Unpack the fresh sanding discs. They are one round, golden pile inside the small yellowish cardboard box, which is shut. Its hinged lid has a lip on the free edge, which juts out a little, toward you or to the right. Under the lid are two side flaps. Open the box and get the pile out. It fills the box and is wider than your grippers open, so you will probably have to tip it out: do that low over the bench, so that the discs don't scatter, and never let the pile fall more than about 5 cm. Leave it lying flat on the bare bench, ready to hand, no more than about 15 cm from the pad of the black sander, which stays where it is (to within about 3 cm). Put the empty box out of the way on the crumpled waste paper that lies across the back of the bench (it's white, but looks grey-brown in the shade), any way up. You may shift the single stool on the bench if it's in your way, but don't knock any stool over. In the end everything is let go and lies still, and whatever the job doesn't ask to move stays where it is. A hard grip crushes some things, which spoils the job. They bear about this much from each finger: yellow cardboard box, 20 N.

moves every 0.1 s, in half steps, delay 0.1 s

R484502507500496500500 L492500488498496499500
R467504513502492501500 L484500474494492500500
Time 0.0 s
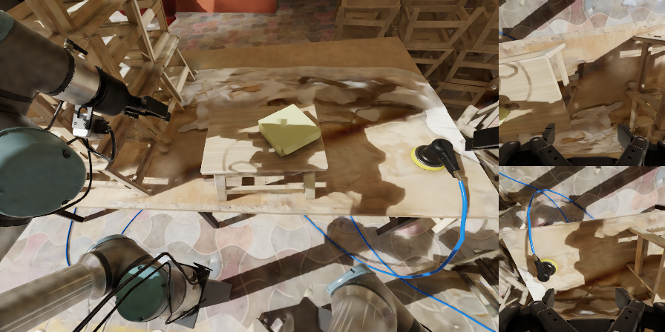C557 R603586307509587548402500519087 L430586346512588546403502522087

R423510532504480501500 L462500439486480499500
R386516549504470500500 L442498408479468498500
R349520565506460500500 L421496380473458498500
R324524574508454501500 L409496362468452498500
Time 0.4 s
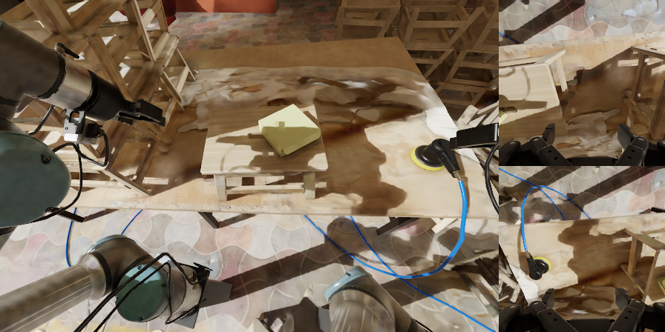C557 R598586310506587549401499514087 L427587342510590543402503517087

R309526579508450501500 L396496357467448497500
R302528580508448501500 L386496355467446497500
R298528581508446501500 L377496360467446497500
R295528582508446501500 L369498366467446497500
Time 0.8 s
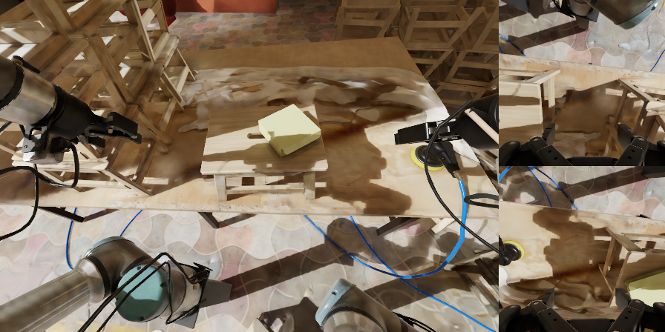C557 R577589319496585552400499495087 L416586326503595532400505497087

R295528582508446501500 L360498375467448497500
R295528582508446501500 L356498382465448497500
R311526575506450500500 L363498396469452496500
R329524567506454500500 L374498406471456497500
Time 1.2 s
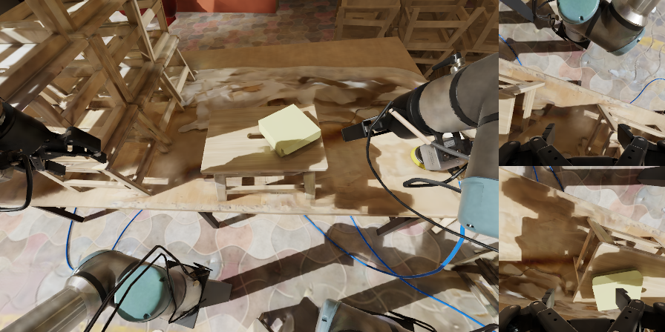C557 R550593330483584552405499470087 L397586309498598517404503472087

R364518553506464500500 L400498426477466497500
R396512540504474501500 L425500444482474497500
R433508527504484501500 L452500464488482497500
R459504516502490501500 L472500478494490498500
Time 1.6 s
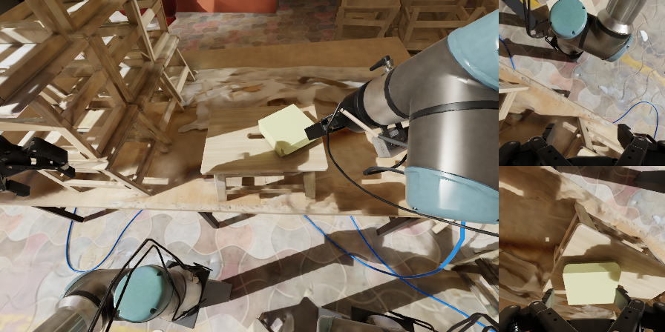C557 R533595337474582551411500455087 L384586299497600506410500457087

R479502509 L485500490496494499500
R490500504 L493498495
R494498504 L496498499
R497498503
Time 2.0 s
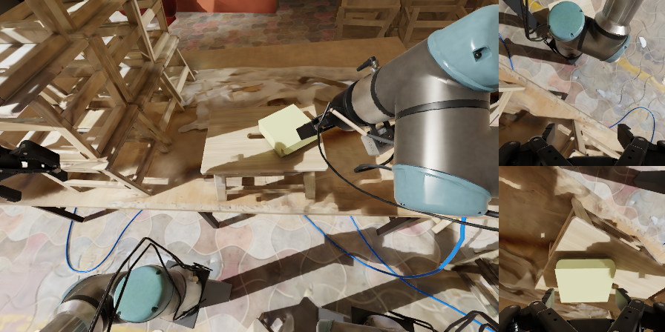C557 R529596338473582550412500452087 L382586297498600504411500454087

hold
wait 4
R501512498
R501524496
R502554490
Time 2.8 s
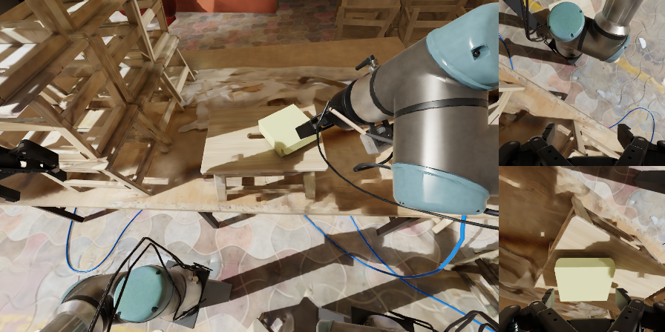C557 R529596339472582550412500452087 L381586297498600504411500454087

R503584486
R505608483
R506626481
R505626483
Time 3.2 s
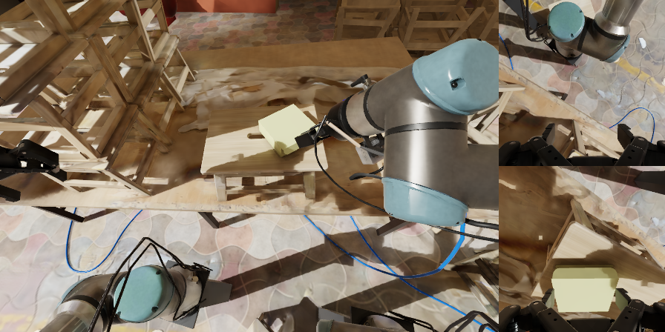C557 R529603338472582550412500452087 L382586297498600504411500454087

R504622484
R501606492
R499592497
R496564505
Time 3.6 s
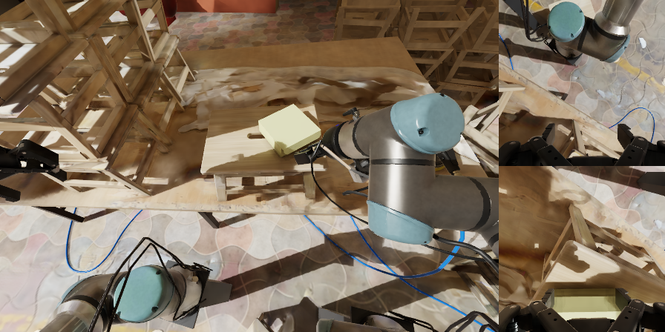C557 R529618336472582550412500452087 L382586297498600504411500454087

R493542512
R487524523
R481514531
R480508535
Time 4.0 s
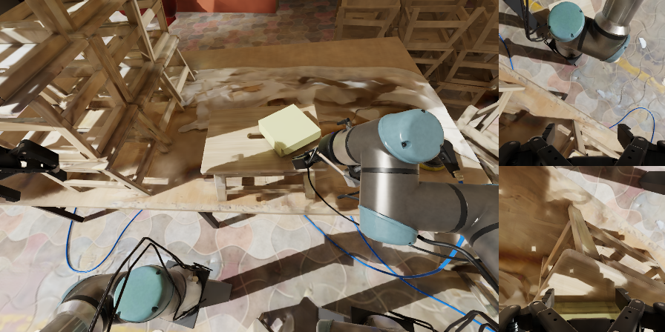C557 R528624337472582550412500452087 L382586297498600504411500454087

R479502537
R484500528
R491500518
R496482511
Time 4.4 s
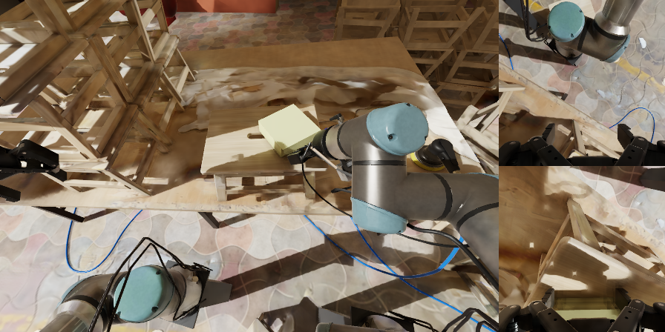C557 R526625341472582550412500452087 L382586297498600504411500454087

R498464506
R498444506
R495430507
R490412515
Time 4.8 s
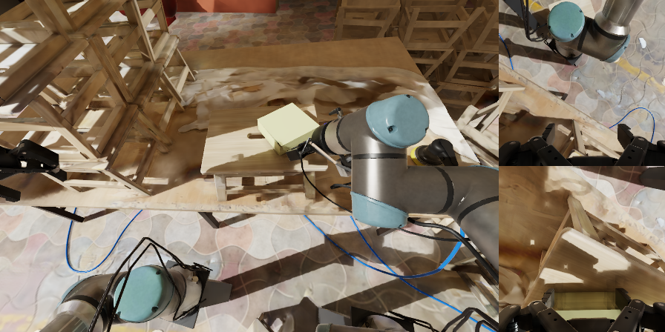C557 R526621343472582550412500452087 L382586297498600504411500454087

R486400525
R477394540498500499500
R470392555494500498500
R460400572493500497500
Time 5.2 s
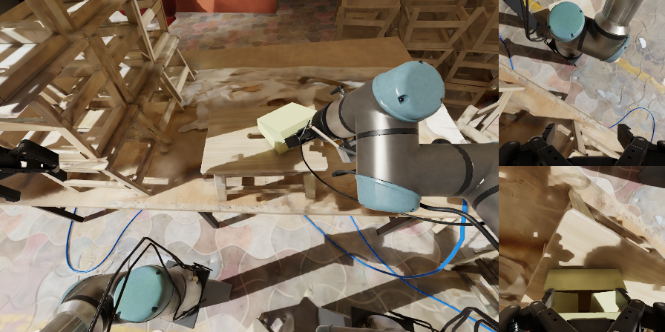C557 R524610346472582550412500452087 L382586297498600504411500454087

R451406584490500494500
R444428596490500494500
R441448605488500493500
R435472614488500493500
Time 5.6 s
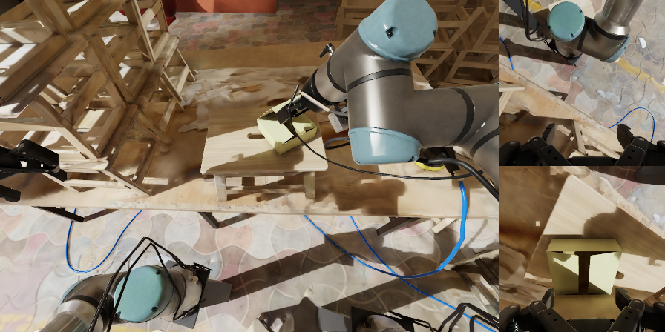C557 R518599355474584547413500452087 L382586297498600504411500454087

R434488618486500492500
R434500618486500492500
R435506614488500493500
R451514573488498497500
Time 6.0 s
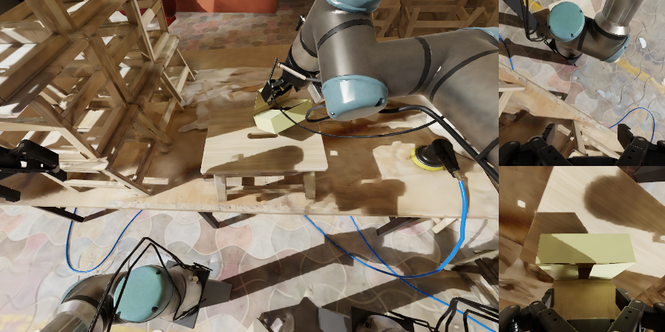C557 R511596369476587543413500451087 L382586297498600504411500454087

R469518535487498499500
R486532477483494506500
R496544434478492511500
R501552401474488516500
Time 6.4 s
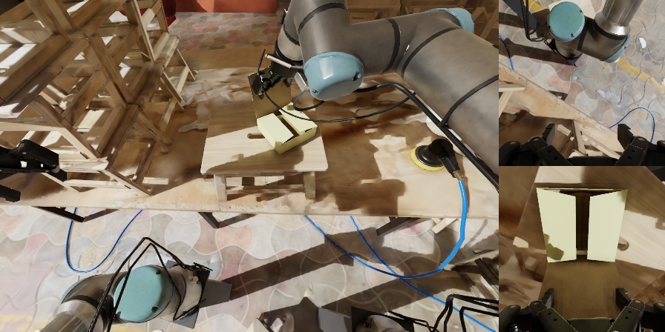C557 R506598375476590538413498450087 L382586297498600504411500454087

R506558382471488519500
R506556382471488519500
R506552388474488517500
R505542412480490513500
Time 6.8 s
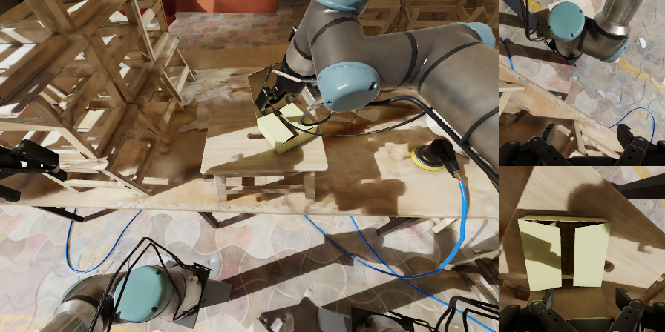C557 R506604363468591526416486447087 L382586297498600504411500454087

R504532431483494510500
R503520456489496506500
R502512473492498503500
R502508484
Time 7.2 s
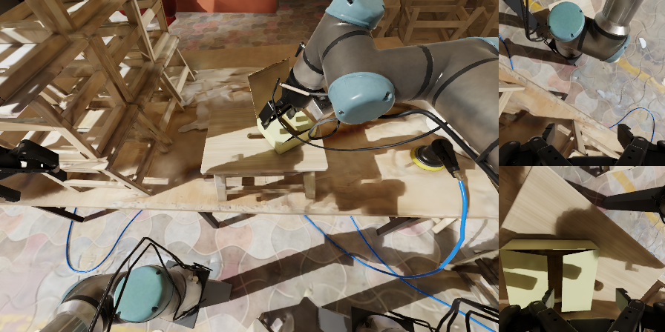C557 R507608354463591518419478446087 L382586297498600504411500454087

R501504492
R502502494
R501502496
hold
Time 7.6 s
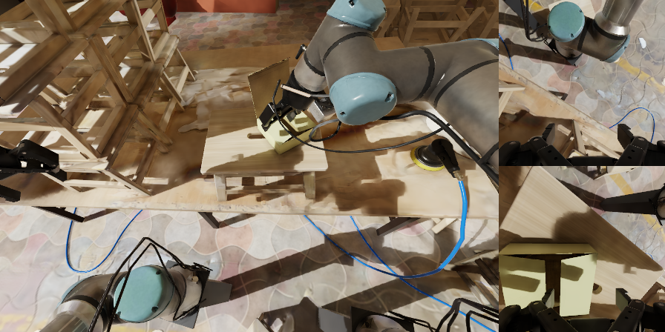C557 R507609353463591517419477446087 L382586297498600504411500454087

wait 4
R499504502
R497510501
R496524500
R494538500
R490544498
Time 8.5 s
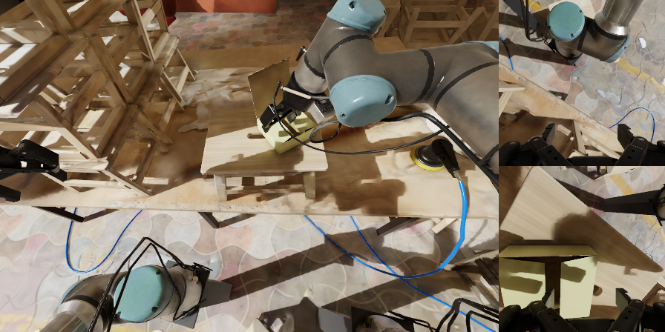C557 R507610352463591517419477446087 L382586297498600504411500454087

R486548497
R483542493
R480536492
R480526490
